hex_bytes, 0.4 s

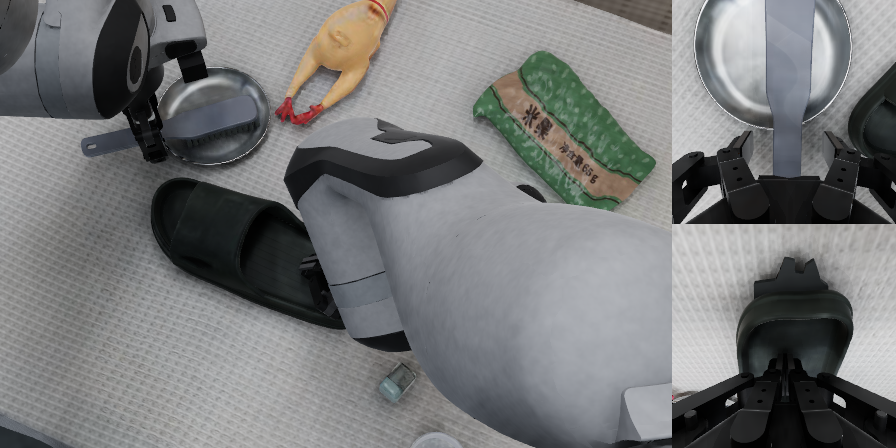R -22 847 343, -53 82 23, -39 1 -92, 1. L -217 841 515, 0 100 1, 32 0 -95, 61. Camera 884, 0 91 42, 100 0 0

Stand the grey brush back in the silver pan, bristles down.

800800800800800800FEB800800800800800800CC5
